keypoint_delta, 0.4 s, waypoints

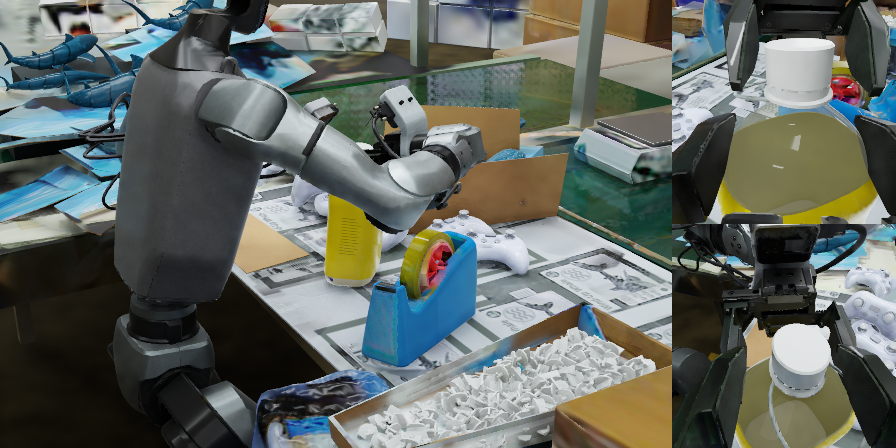R 34 451 1289, -75 27 61, 64 3 77, 53. L 31 480 1292, 80 10 -60, -60 0 -80, 69. Camera 642, 0 40 92, 100 0 0

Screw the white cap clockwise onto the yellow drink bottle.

R500498499499501499506500505 L500502499522503528481504476
